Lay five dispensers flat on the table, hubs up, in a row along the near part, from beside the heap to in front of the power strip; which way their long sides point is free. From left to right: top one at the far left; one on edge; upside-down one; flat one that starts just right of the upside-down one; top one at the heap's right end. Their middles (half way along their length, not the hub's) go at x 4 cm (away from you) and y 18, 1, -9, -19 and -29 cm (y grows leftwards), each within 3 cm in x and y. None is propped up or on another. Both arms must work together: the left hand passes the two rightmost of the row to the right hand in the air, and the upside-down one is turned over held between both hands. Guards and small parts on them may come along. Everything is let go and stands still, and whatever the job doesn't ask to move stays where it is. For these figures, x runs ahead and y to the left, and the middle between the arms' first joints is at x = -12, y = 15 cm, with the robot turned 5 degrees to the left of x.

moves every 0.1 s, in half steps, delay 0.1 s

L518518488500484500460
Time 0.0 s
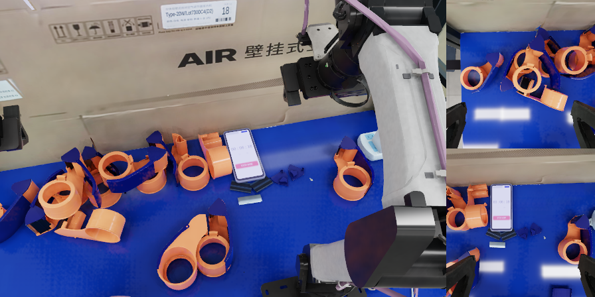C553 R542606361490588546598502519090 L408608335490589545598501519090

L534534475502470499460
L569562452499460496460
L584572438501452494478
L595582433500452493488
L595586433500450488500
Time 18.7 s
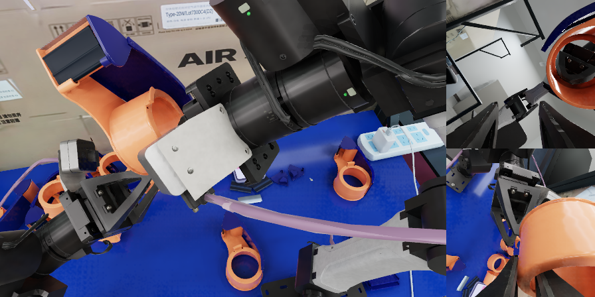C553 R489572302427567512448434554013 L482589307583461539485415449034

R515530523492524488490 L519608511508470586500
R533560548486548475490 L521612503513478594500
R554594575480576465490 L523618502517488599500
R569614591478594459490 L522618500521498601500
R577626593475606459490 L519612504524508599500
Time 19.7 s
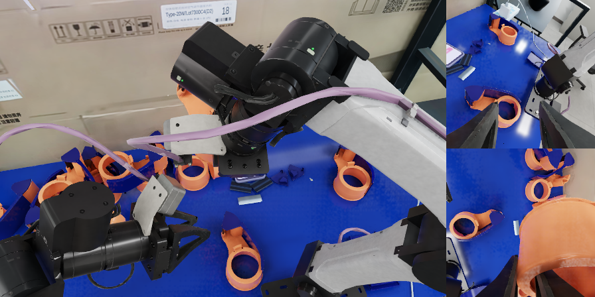C553 R504608326483593532500467595013 L494623304582546535552468421034

R572598534466626484490 L510570493528550575500
R565590522466626491490 L509568492526556574500
R556580516468628499490 L507564493523560571500
R548576512472628504490 L509562492521564570500
R545568504474628507490 L505560492517566566500
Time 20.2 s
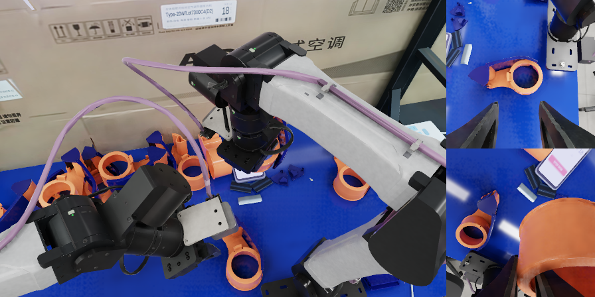C553 R516627336509599513568485572013 L499638303559579518525504403034

R543566500475628509490 L503558491515570564500
R541560497478630510490 L502558492510572563500
R540556495478630510490 L500560488507574562500
R536550493479632509490 L498558489504576562500
R533546493482632509490 L495558489502576561500
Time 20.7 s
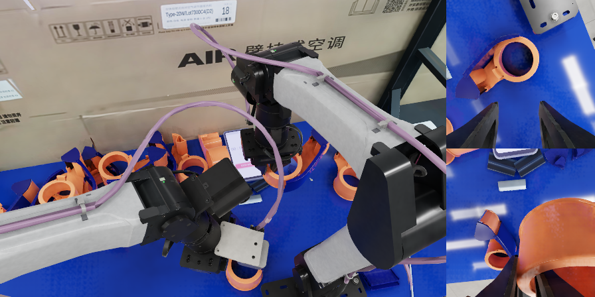C553 R525640340503600495600497500013 L504650302530595504471513405034

R532542494485632510490 L495554489497572557500
R532538494489634512490 L493550490494568554500
R529532498492634513490 L491544489492548543500
R526528500494634513490 L491540489491530534500
R522524505496634517490 L483524489492510524500
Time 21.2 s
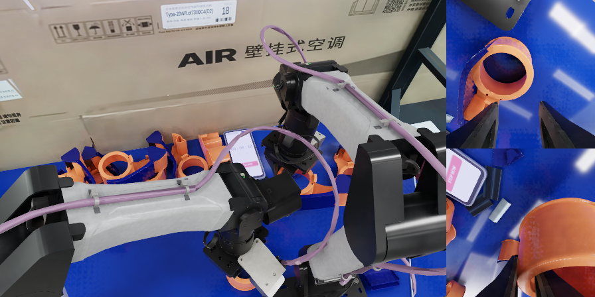C553 R533649343489599495568503427013 L509661302502600497430499429034

R524524508498634518490 L482512490495500518500
R523522516500632522490 L479502490494494513500
R521518522504630524490 L479500490496492512500
R518526524506610524490 L482500490496490512500
R516532525508592523490 L482502490495490510500
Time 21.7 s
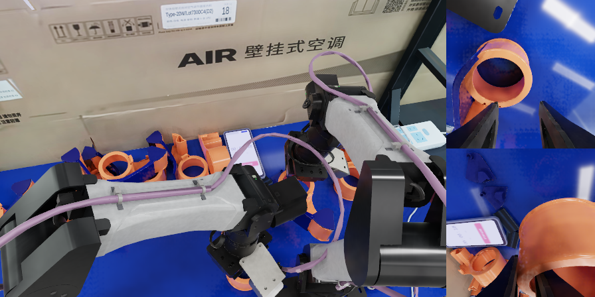C553 R540654348480597513494512401013 L509663301497600495425495434034

R509554513504558517490 L485502491497490509500
R503570505498530508490 L488504493497490507500
R499580496496514505490 L492504495499492506500
R499582491493508504490 L496502498
R497572478489504502490
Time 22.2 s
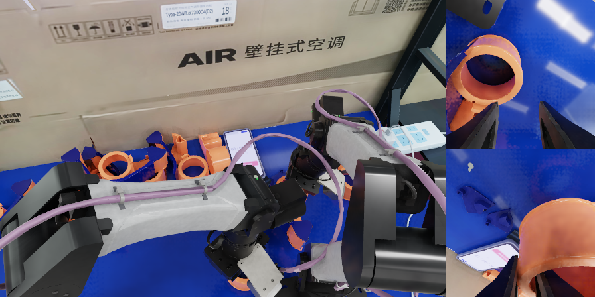C553 R542666350478595523465514407013 L507663300493600494428491431034

R495562467484502501490
R496538472487502502490
R496522476488502500490
R499510479491504501490
R497508478488504500490
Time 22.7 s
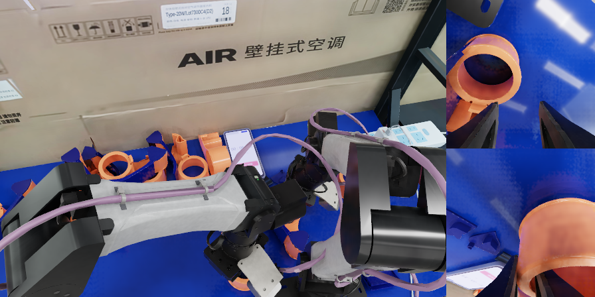C553 R542675348478595520465512407013 L506663300492599494429490431034

R499508477488504500490
R499508477488504500490
R500508478490502499490
R499508479490502499490
R501506483491500501490
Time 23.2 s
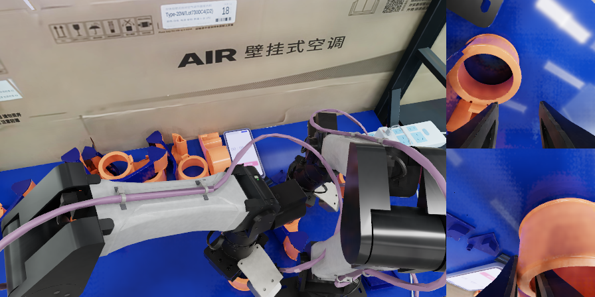C553 R542675348478596520463511408013 L506663300492599494429490431034

R500504488494500502490
R500502493
hold
hold
hold
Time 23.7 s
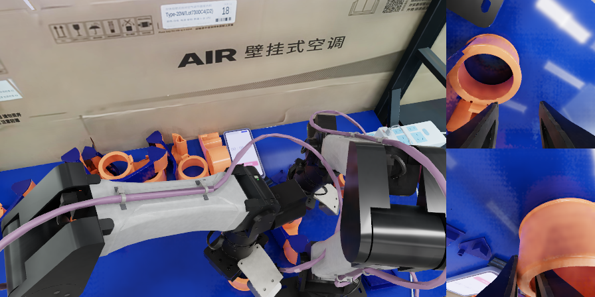C553 R542676346478596516463507407013 L506663300492600494429490431034

hold
hold
R498500501502498499522 L518524502503508491500
R498500501502498499522 L534548504507516486500
R503470491497498499518 L527566501507520486500
R510438479493498500500 L512576497506520491500
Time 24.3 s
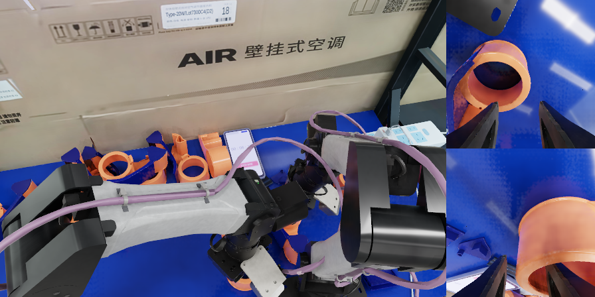C553 R542676345478596516463507407034 L509666300497600496426495433034

R513414484 L493572497502512499500
R513404491503498501500 L482564495499504503500
R511430491 L485544495
R507456488500500500500 L486528497
R501476494 L493514500
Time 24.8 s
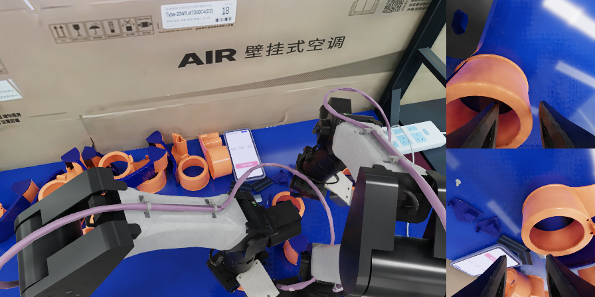C553 R544663344478596516464507407034 L508676299497600497422496438034

R500484500 L492512498
R500484507 L489512498
R501484509507500500500 L486512497
R500484512507500500500 L488512496
R500484512507500500500 L491508497
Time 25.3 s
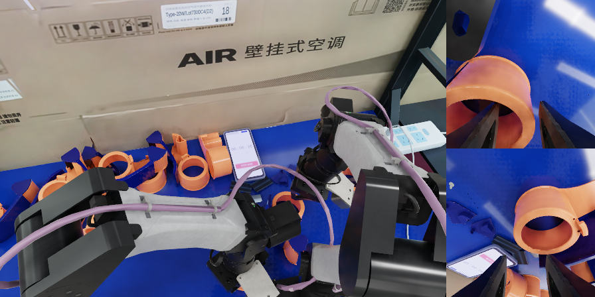C553 R544662342478597513464505407034 L508677299498600497422496438034

R500488512506500501500 L497504499
R500492507
R499496503
hold
hold
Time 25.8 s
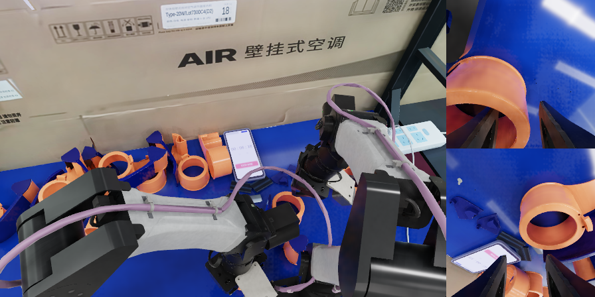C553 R544660344478596516464507407034 L508678299497600497422495438034

hold
hold
R500500500502500499533 L500500500500500500466
R500500500502500499533 L500500500500500500466
R500500500500500500517 L500500500500500500486
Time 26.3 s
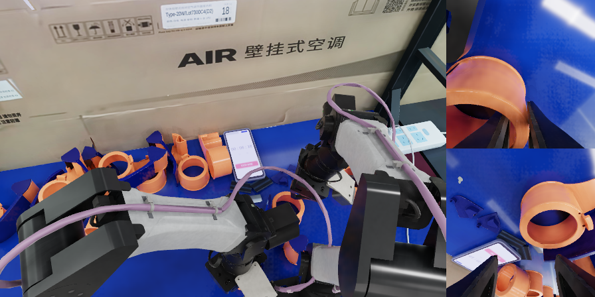C553 R544660344478596516464507407049 L508678299497600497422495438014

L500500500500500500488
L500500500500500500488
L500500500500500500488
R504472481498476489500 L493462497498500504490
R508440461497454478500 L485422495497500507490
R509402451503430467500 L484388508505504508490
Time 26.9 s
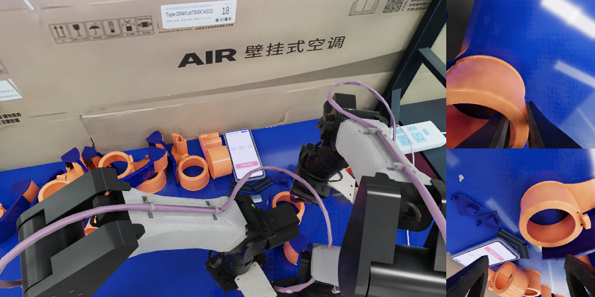C553 R544658343478596516468508406066 L507677298495600496422493438012

R509384441507418460500 L484366523515506505490
R505386442508412457500 L452372555540514510490
R504392445508412454500 L415388582561520520490
R499402455509414451500 L412394607580524527490
R497408466511414450500 L425394627591526529490
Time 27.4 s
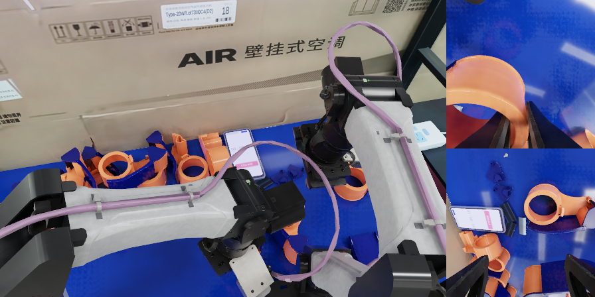C553 R543633339491597522520524405066 L502658306491599514418500443012

R492416477513416451500 L473390635592526524490
R490420485515418450500 L506388634590524518490
R481428496517418449500 L531398618579520511490
R474434507517420449500 L547406601568516506490
R464444518519420449500 L536436570549510506490
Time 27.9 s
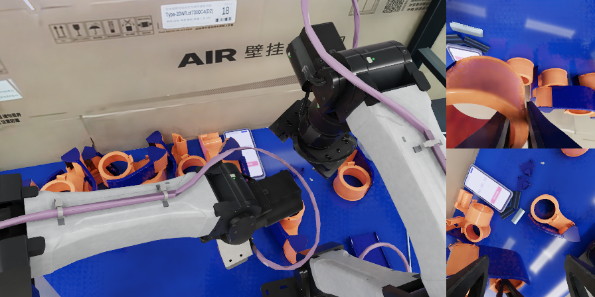C553 R535615335500595532573522436066 L499644326485580558408511461012

R458446523522420450500 L521464543532506508490
R445450529527418454500 L509476528519502504490
R435452535531418456500 L506474520516500499490
R431462540530426461500 L505474516514498496490
R427468543529434467500 L506474513512498497490
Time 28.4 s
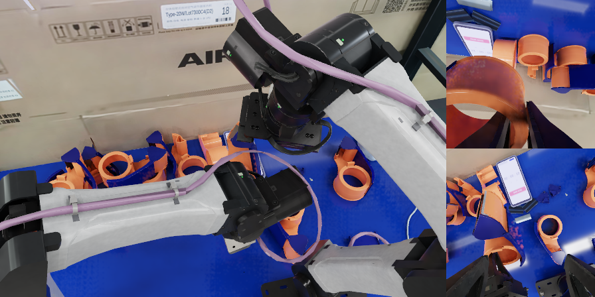C553 R521606337501590544599504489066 L501642331483572568406510467012

R445484533521452477500 L504476514511498495490
R461496521514468481500 L504476514511498495490
R480498513510484489500 L505478511509498496490
R489498512509492492500 L504480507507498496490
R494496513509498496500 L505484504505498497490
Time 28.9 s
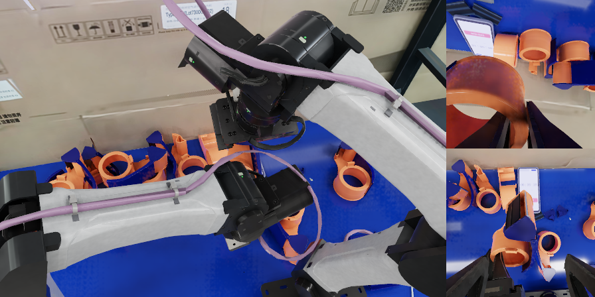C553 R512605339499587549598492517066 L502640332483569570406511467012

R497496514508498497500 L501490502
R496496512508500497500
R496496512509500499500
R496496512507500500500
R497500509
